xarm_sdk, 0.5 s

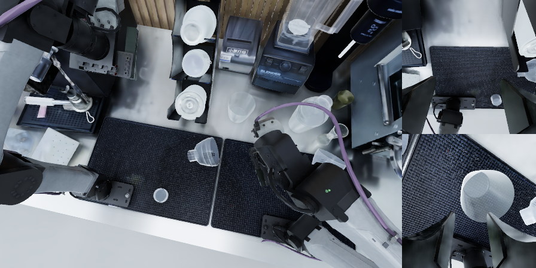R 160 -178 150, 47 13 -87, 51 -84 16, 44. L 277 249 300, 45 -1 -89, 0 -100 1, 87. Camera 17 -15 740, 31 7 -95, 21 -98 0
right.set_servo_cartesian([160.0, -177.6, 150.3, 169.8, -27.6, 36.2])
right.set_gripper_position(426)
left.set_servo_cartesian([276.8, 248.7, 300.1, 179.4, -27.0, 0.4])
left.set_gripper_position(850)

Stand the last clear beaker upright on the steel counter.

right.set_servo_cartesian([155.7, -162.5, 150.8, 174.3, -28.7, 34.4])
right.set_gripper_position(417)
left.set_servo_cartesian([276.8, 248.8, 300.3, 179.5, -27.0, 0.4])
